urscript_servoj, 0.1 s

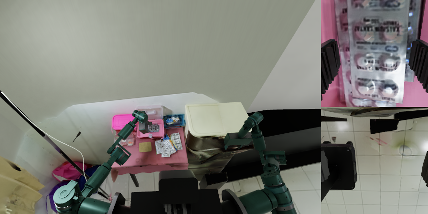R joints -64 49 101 -119 56 142 34, 377 -444 143, 2 0 -100, 1 -100 0, 80. L joints 17 98 -57 -24 -32 76 54, 631 144 37, 23 -20 -95, -97 -3 -22, 62. Camera -126 46 1221, 63 -1 -77, -4 -100 -2
servoj([-1.1218, 0.8559, 1.7606, -2.0725, 0.9821, 2.4707, 0.5865]) # right
rq_move(0) # right
servoj([0.3026, 1.7072, -0.9931, -0.4216, -0.5573, 1.3221, 0.9394]) # left
rq_move(59) # left

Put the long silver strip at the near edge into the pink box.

servoj([0.3026, 1.7085, -0.9926, -0.4220, -0.5569, 1.3201, 0.9383]) # left
rq_move(33) # left
